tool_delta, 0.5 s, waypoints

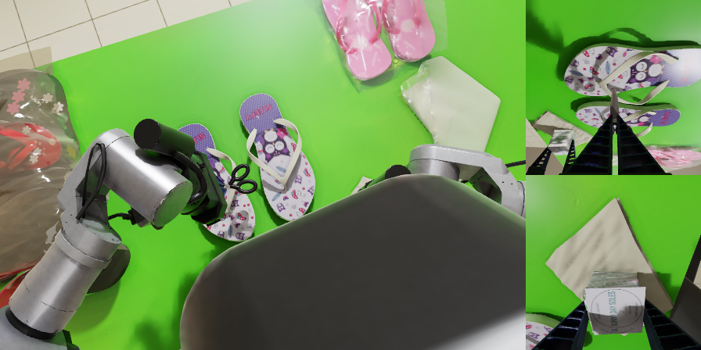R 201 901 97, 0 100 0, 40 0 -91, 59. L -74 831 153, 23 97 10, -40 0 91, 8. Camera 939, 0 98 21, 100 0 0

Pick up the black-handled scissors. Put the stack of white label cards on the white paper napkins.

R500501503500500500525 L500500500500500500492
